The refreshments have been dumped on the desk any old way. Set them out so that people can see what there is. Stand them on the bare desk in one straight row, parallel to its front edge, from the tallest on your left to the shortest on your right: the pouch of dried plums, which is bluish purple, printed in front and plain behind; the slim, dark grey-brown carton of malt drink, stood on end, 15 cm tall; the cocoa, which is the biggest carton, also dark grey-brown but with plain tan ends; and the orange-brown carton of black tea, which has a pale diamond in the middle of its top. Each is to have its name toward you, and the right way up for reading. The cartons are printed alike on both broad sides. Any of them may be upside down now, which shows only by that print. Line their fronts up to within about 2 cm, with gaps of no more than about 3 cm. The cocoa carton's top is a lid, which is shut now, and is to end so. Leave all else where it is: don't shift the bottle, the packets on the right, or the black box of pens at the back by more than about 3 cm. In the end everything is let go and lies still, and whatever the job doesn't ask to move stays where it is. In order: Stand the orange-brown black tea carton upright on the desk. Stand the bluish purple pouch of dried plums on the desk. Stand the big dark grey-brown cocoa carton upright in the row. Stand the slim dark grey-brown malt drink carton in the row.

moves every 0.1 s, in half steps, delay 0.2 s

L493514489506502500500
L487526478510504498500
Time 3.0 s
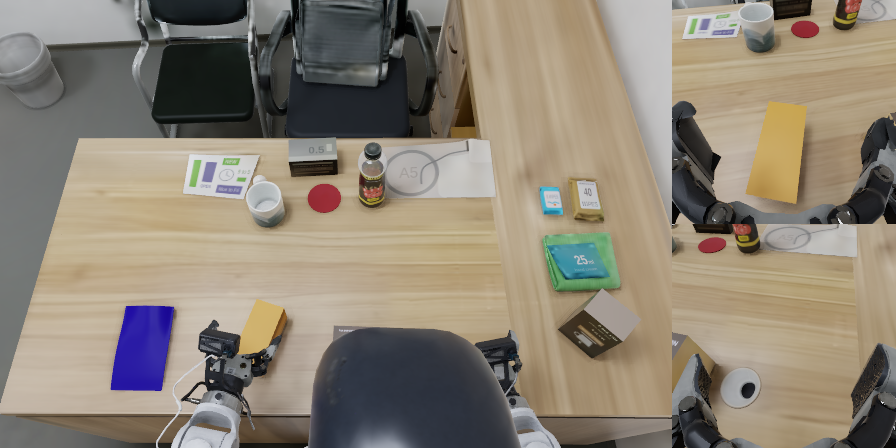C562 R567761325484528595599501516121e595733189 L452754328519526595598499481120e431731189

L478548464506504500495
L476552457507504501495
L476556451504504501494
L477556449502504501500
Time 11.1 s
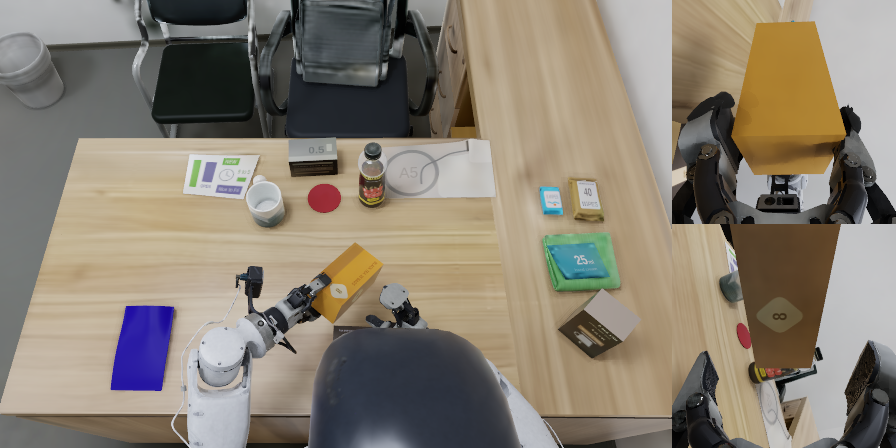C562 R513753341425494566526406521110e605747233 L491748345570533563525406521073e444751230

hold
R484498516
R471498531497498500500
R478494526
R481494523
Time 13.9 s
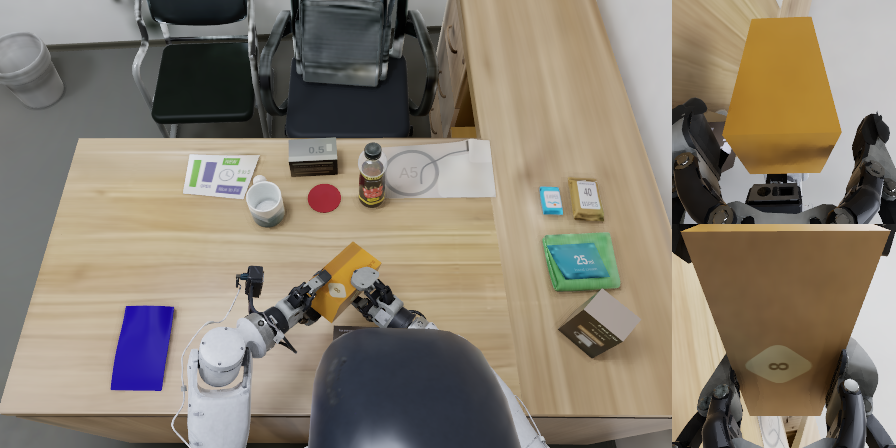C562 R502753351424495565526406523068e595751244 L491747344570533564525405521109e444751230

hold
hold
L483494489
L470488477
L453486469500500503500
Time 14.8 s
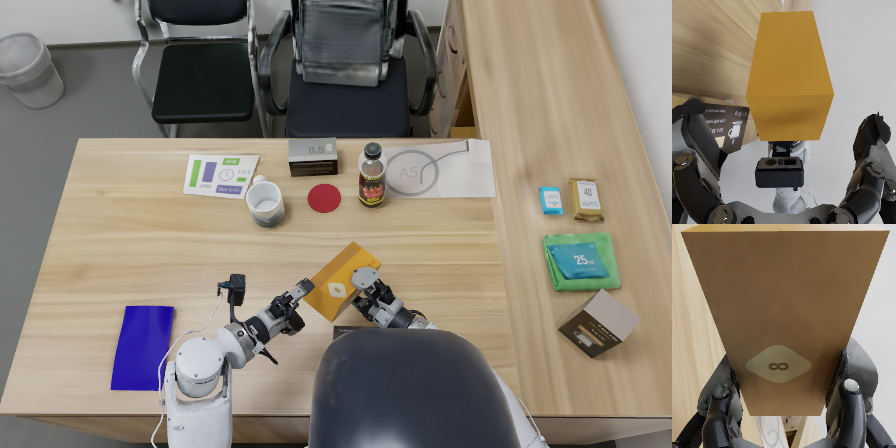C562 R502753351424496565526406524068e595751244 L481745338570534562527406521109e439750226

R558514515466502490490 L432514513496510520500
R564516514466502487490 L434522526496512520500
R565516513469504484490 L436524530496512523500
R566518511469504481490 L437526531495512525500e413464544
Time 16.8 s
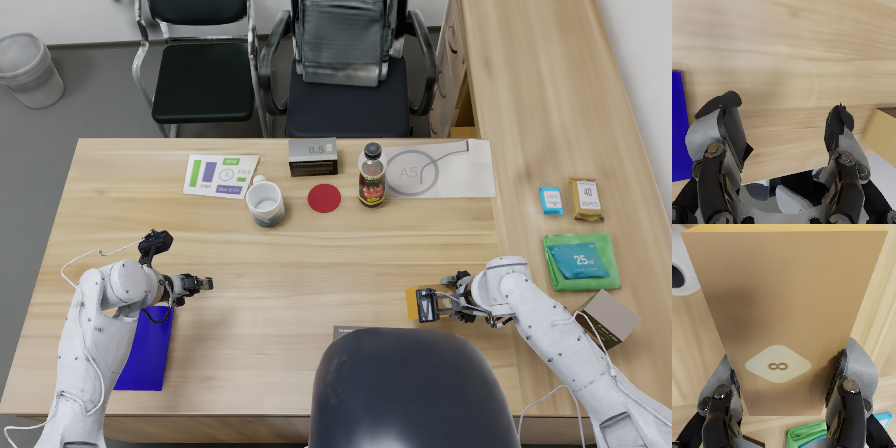C562 R561782347480596520493478597068e618723270 L415772354530590531593466512060e391718257

R542530481475514471490 L435528516494508526494
R527534486483510480490 L438526518493508523500
R515538492489506488490 L441528518492508525500
R509530495494502492490e497480519 L439526519492508525500e509482539
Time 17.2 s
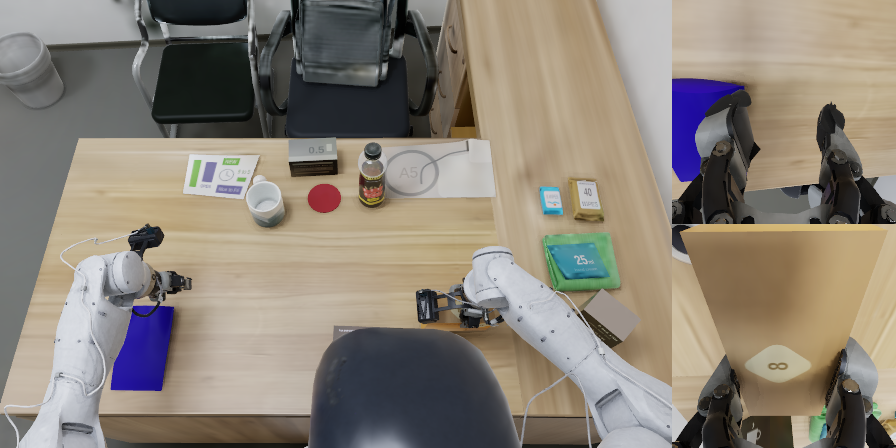C562 R567788343497600505499495600068e617718277 L401778357514596526599484507050e391714263

R505518497495500496490e503470518 L443524518493510520500e510480537
R509504502 L460514511496506515500
R507500504 L471514510497504510500
L471518512495506512500
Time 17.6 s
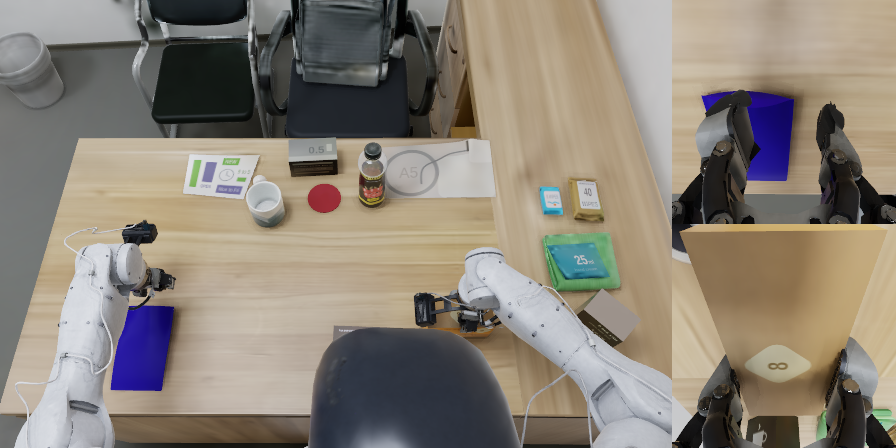C562 R568792342500600501500499600068e616716280 L391782360502598521600498502050e393712269

Re505470512 L470520511495504512500
Re508464515 L479514509496502507500
R507498504 L485514506499502504500
L488514505499502504500e504492511
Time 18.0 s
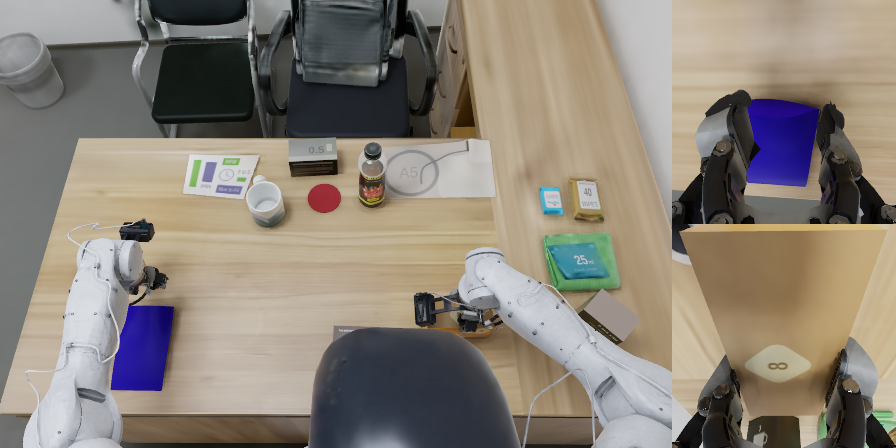C562 R569792342501600501500499600068e616713281 L385786362494598519600506499050e395711274

L492514504e504492511
Re504464514 L492512504
Re506460515 L493512502500502503500
R509498502 L493514502499502504500
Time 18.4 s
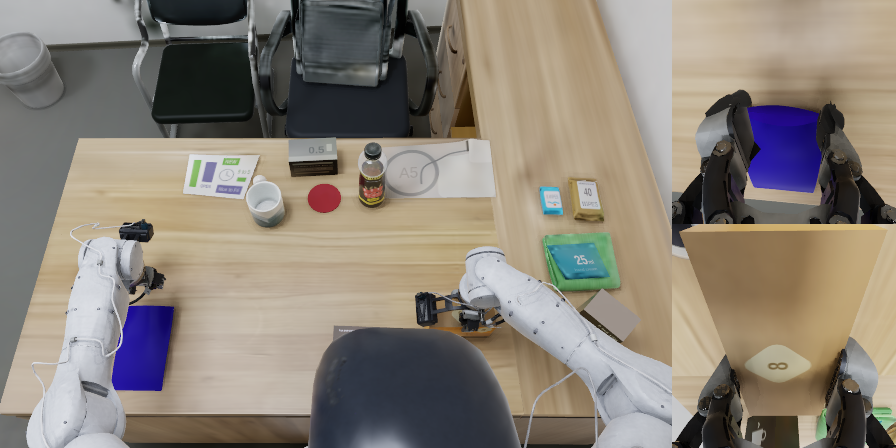C562 R568792342500600501500499600068e616711282 L383788363493598518600508498050e396711276

L496512502
L499508502
hold
hold
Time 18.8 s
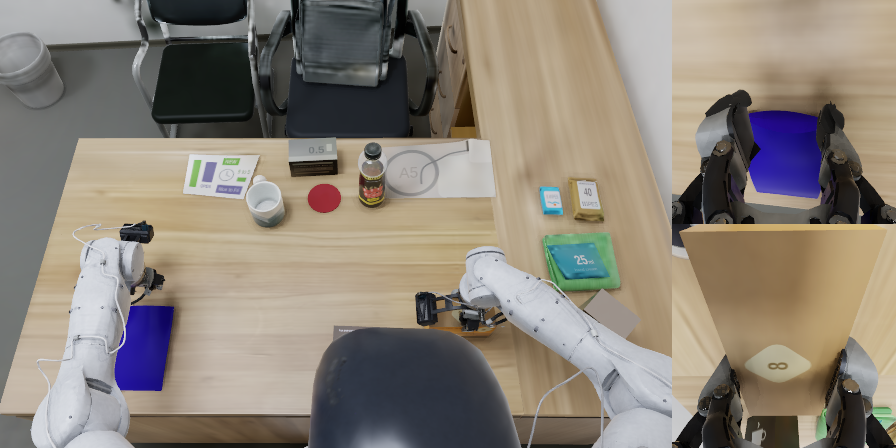C562 R569792342501600501500499600068e617708283 L381790364491598518600509498050e397711277

hold
hold
hold
hold
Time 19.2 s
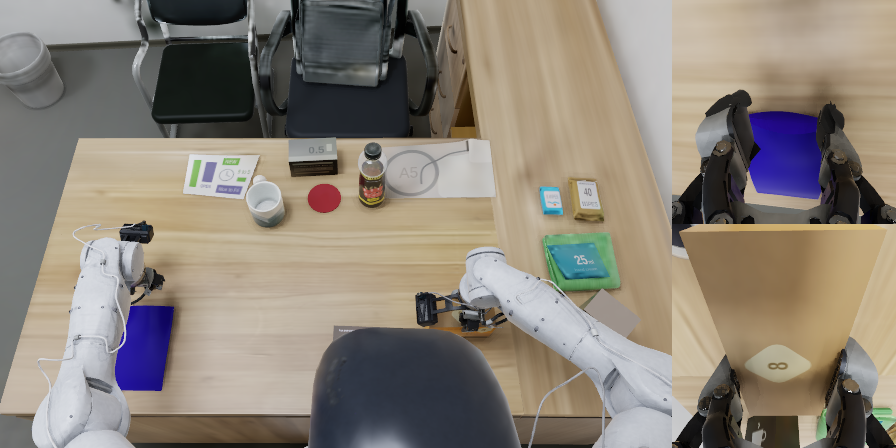C562 R569792342501600501500499600068e617707284 L381791364491598518600510498050e398711277

hold
R500500500500500500540 L497516500499502502500
R500500500500500500540 L493534499
R497480500500500500536 L495546493
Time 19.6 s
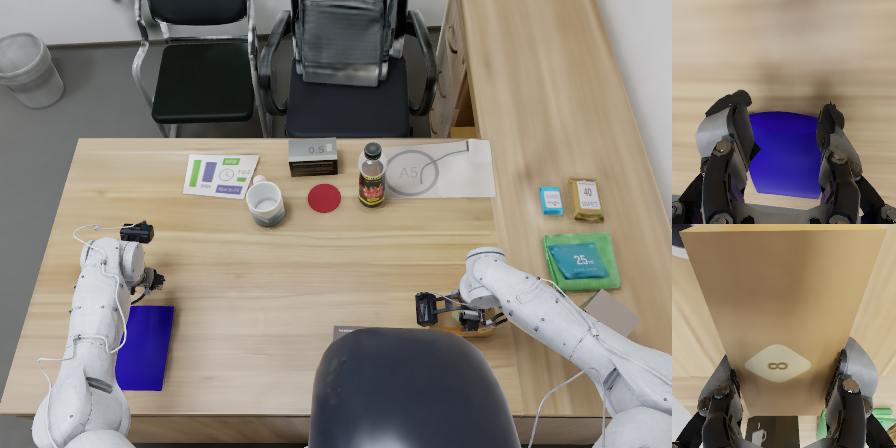C562 R569792342501600501500499600071e617707284 L381791364491598518599510497050e398712277

R496460499500500500516e506466508 L498548490
R485444503e504456514 L499536476
R478438505 L500522463
R460446501501500498500 L494506448497500503500
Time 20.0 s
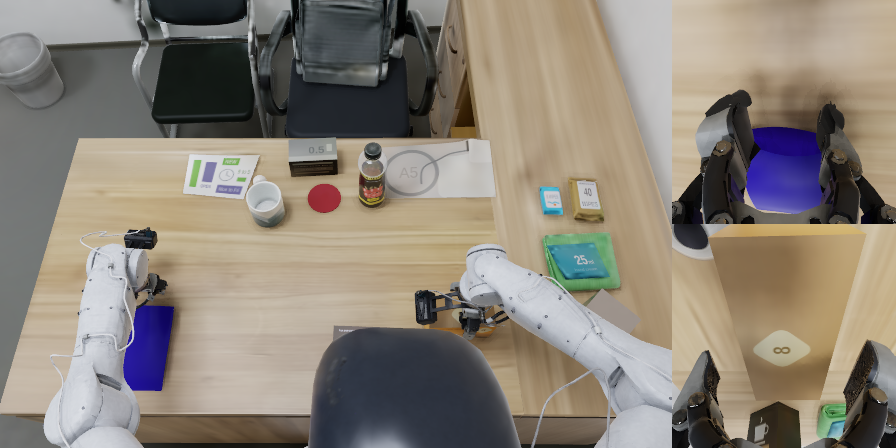C562 R568787342500600501501499600108e617704285 L381799363491598518599510496050e400713277

R447454497 L493500440499500504500
R439464488500500500500e477466528 L494500432499500507500
R440470481e477460528 L494500432499500507500
R448476469500500497500 L499500433499500504500
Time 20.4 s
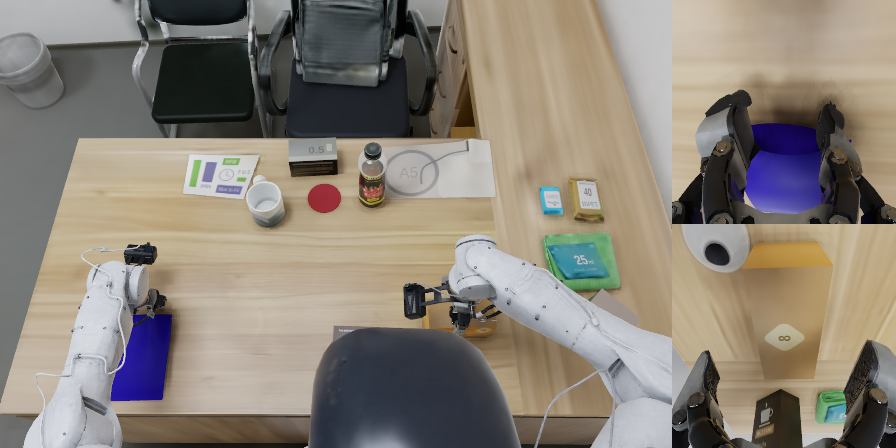C562 R559777341500600501502499600109e616698288 L380801353488598517599513497050e394714268

R448482462 L496500434500500506500
R453482460 L494500432499500507500
R460482467e486464514 L497500435
R474486481e488456514 L499500457497502503500
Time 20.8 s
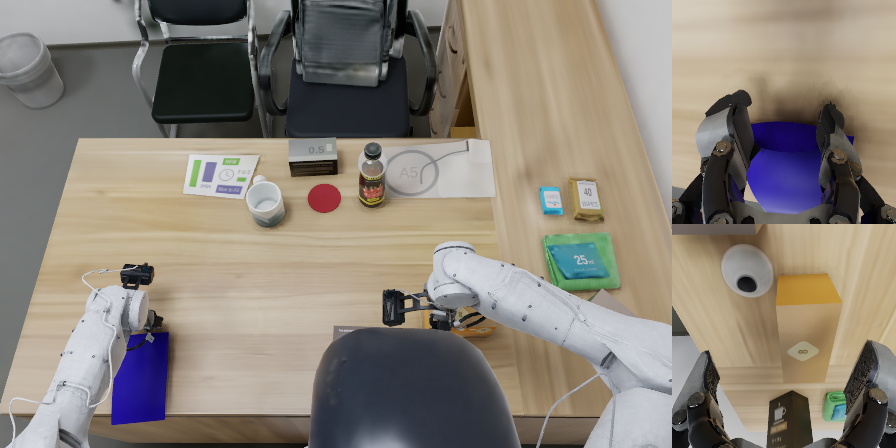C562 R547772333501600500504500600109e612692292 L379800339483597518598518497050e386710256

R494492495 L498500465e489492473
R502498501 L499500467500500503500e489490473
L496500465
Re493468505 L496500471500500503500
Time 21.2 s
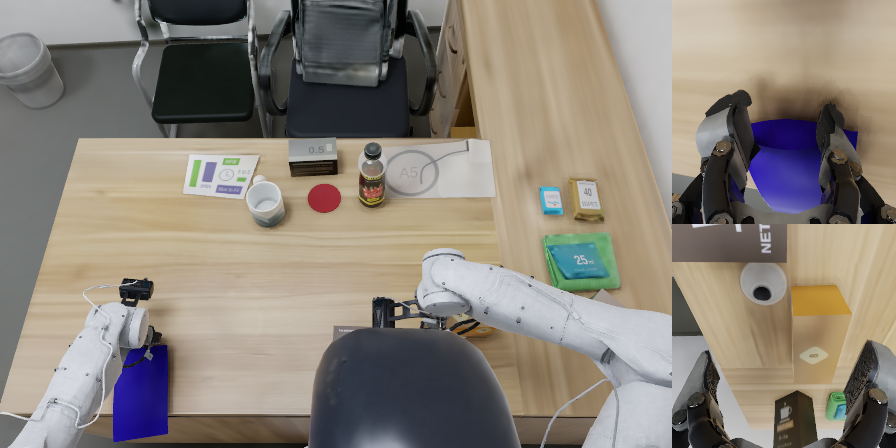C562 R544770331501600501503499600109e610687294 L379800332482597518598519496050e383707250

Re492462506 L497500479
R505498504 L500500482
L499498483
L497498482
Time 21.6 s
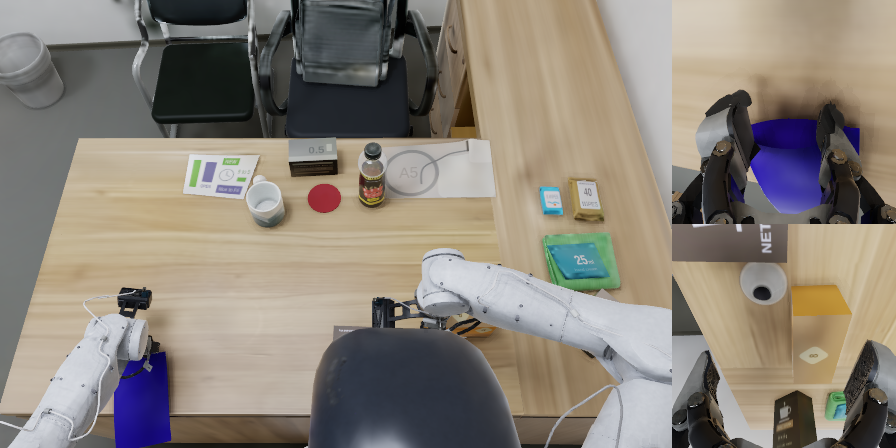C562 R544770331501600501503499600109e609684294 L379801328480596518598521496050e381704247

Re492468504 L499498483
Re491466505 L497498485
R503498503 L498498490
L498498496
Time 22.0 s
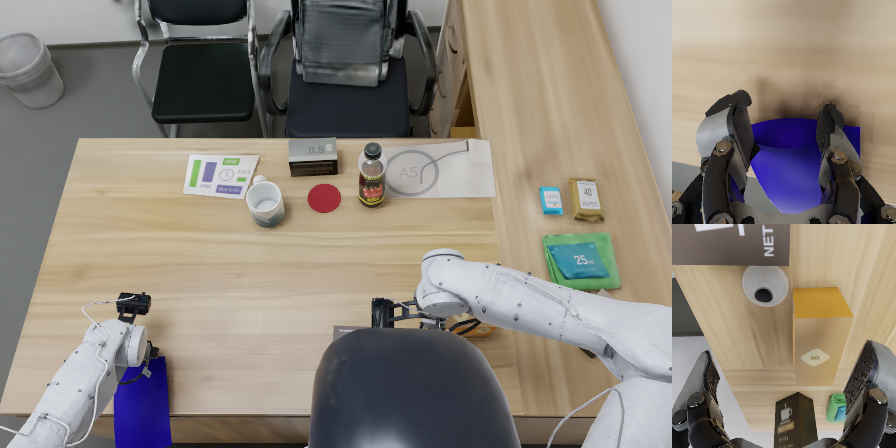C562 R544770331501600500503500600109e609682295 L379800325481596518598520496050e380702245

hold
hold
hold
hold
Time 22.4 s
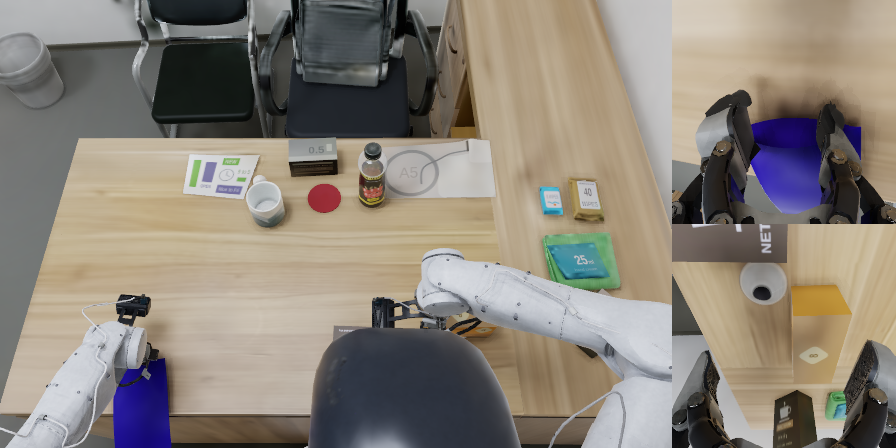C562 R544770331501600501503499600109e608680295 L379801324480596518598521496050e380702245

hold
hold
hold
hold
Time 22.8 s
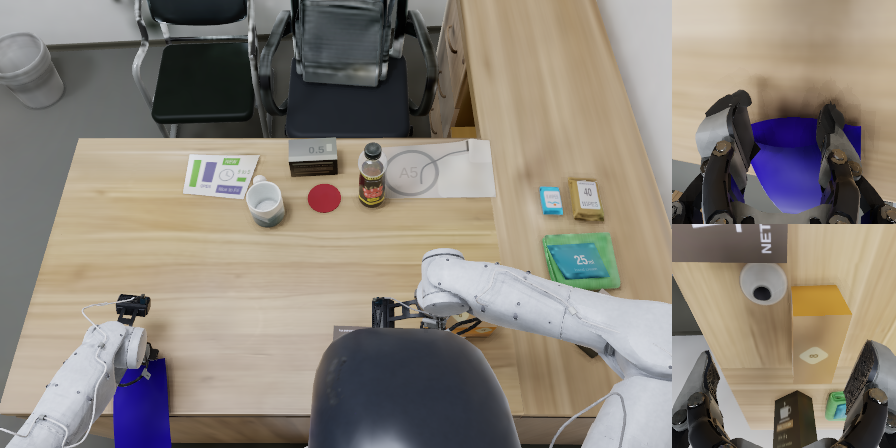C562 R544770331501600501503499600109e608680295 L379800324480596518598521496050e380701245

L500482503502500501500
L501462508505500504500
L506448521517500511500
L512446526527500518500
L518458525531502519500
L518470523530502520500
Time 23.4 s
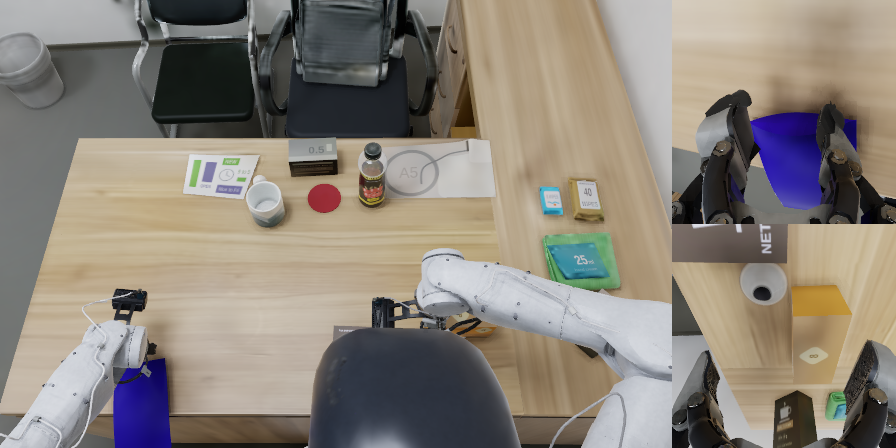C562 R544770331501600501503499600109e608680295 L380791328473592528596528501050e378697243

L518480510529502522500
L518486500528504523500
L516490477523506525500
L515492463522506526500
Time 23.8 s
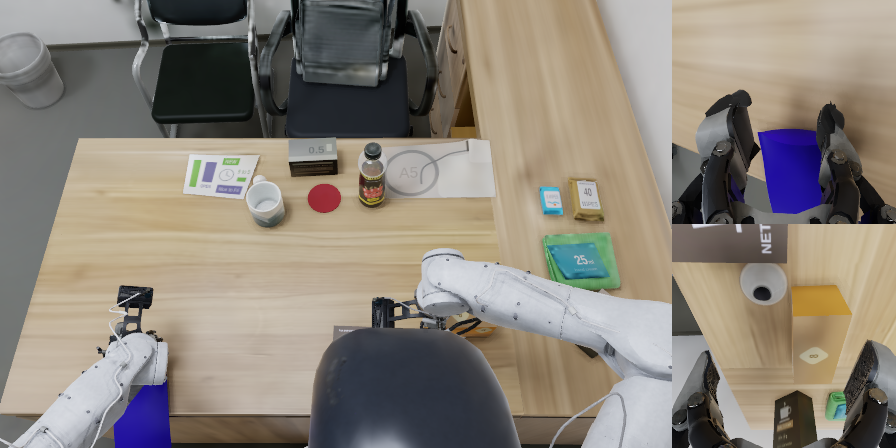C562 R544770331501600501503499600109e608680295 L382785332458577548590543508050e378694241

L512496442519508527500
L511500431518508525500
L508504423513508524500
L498506409512504523500e534562369
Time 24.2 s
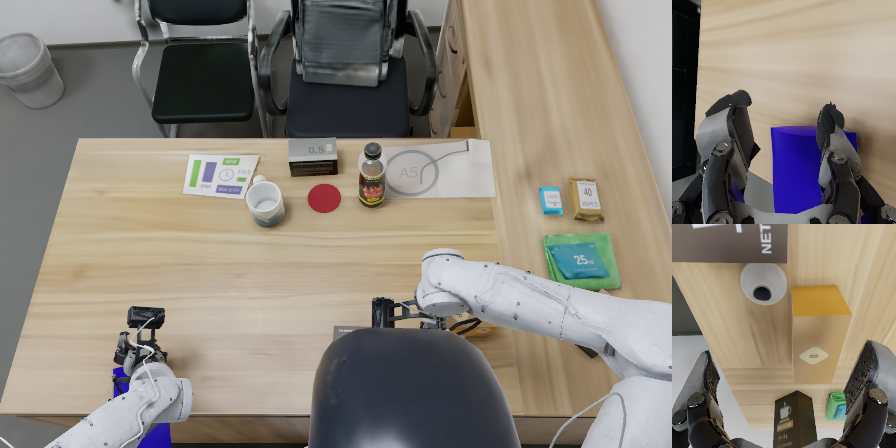C562 R544770331501600501503499600109e608680295 L383782326449561561582557512050e378696236

L491510399508502522500e537542375
L493514405506502518500
L497508419507506516500
L496508421506506515500e542506410
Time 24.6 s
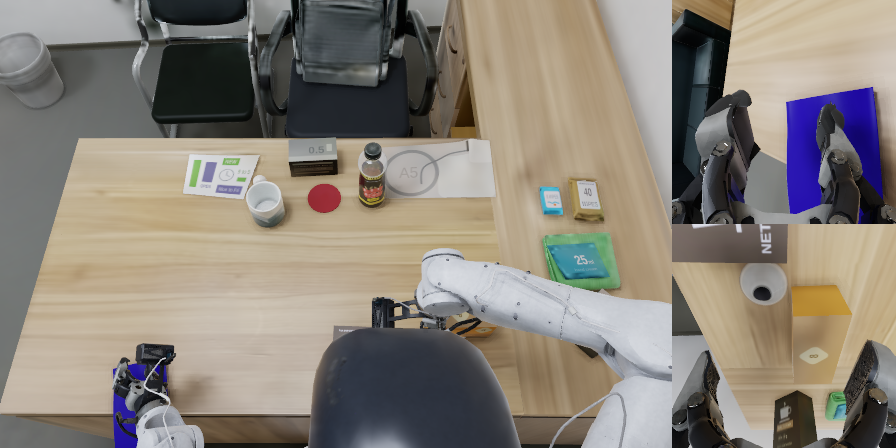C562 R544770331501600501503499600109e608680295 L384781311444545569572568514050e384705216

L492508420504506517500e549502411
L493508421504506517500
L494510420504506517500
L495510422504506517500e564500423
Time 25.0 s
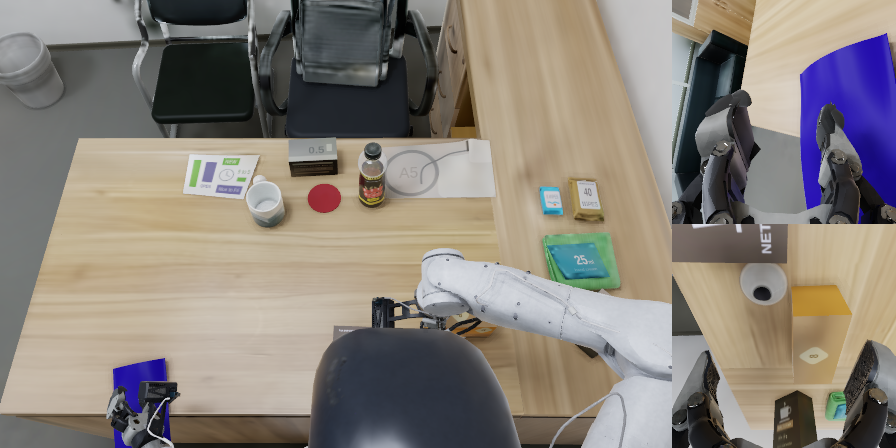C562 R544770331501600501503499600109e608680295 L384781297443533575564576514050e392706199

L493512421503506518500e573502426
L493512421505508519500
L495516422503508521500
L495518422503508524500e586514447
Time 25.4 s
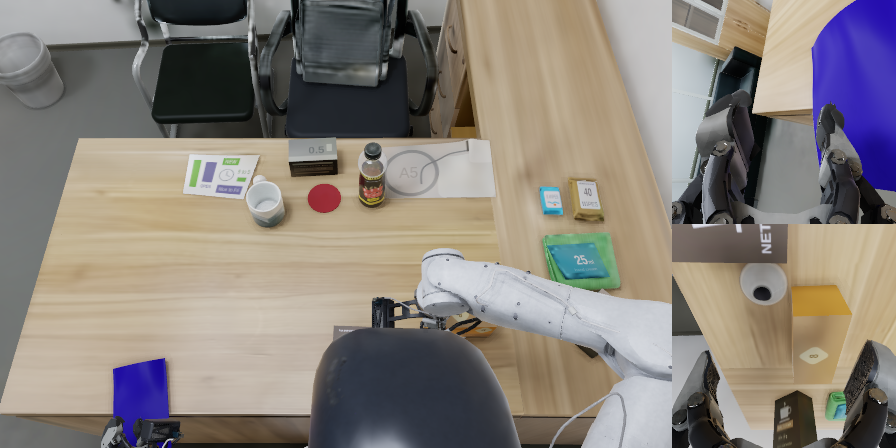C562 R544770331501600501503499600109e608680295 L384781283445522581554583514050e404706186

L496522424504510527500e598526455
L496526424502512528500
L497534435501514530500
L499538445499516533500e592560502
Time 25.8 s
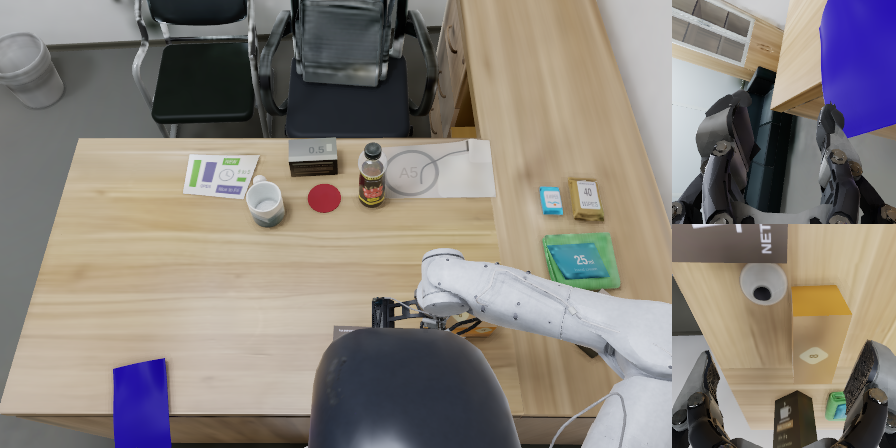C562 R544770331501600501503499600109e608680295 L384784269450509586540591513050e420709177

L501546464497516531500e585572520
L499550476497514531500
L498532490497508519500
L497530497497506513500
